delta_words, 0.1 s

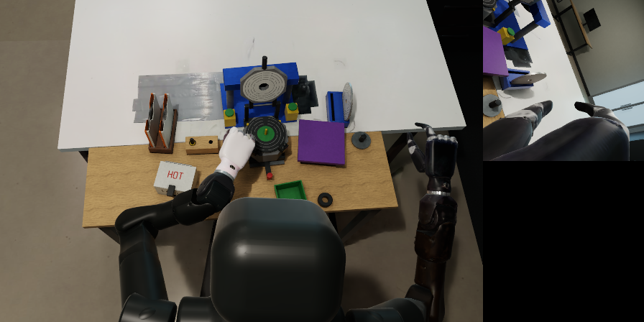R 447 924 487, -41 26 87, 32 -85 41, 25, tips -19 84 181, -20 128 191, -27 87 128, -44 92 126, -64 97 121. L 11 1045 506, -8 80 59, 62 -42 66, 14, tips -2 107 162, -3 148 168, 13 111 115, 30 104 112, 46 110 111. Camera 1180, 1 92 40, 100 -1 0

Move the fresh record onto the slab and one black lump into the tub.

R right 0 tipaway 0 open 6t500500500i500500500 L right 17 down 4 near 5 tipnear 10 tipright 10 open 6t500500500i500500500
